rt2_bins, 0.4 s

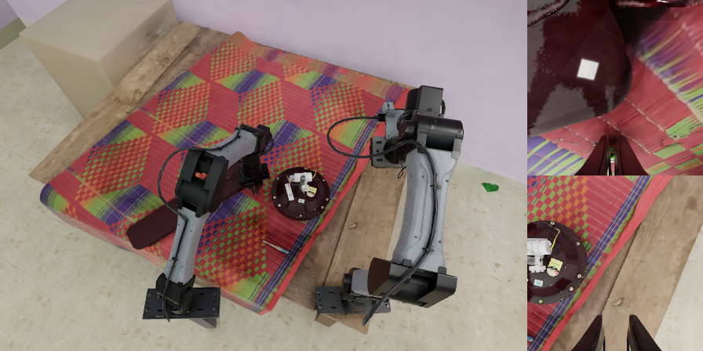R 274 -285 318, 46 1 -89, -1 -100 -2, 17. L 362 35 14, -18 -4 -98, 18 -98 0, 7. Camera -149 -10 923, 53 1 -85, -1 -100 -2

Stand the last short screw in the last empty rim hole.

0 128 128 128 128 128 128 212 136 119 156 112 108 119 255
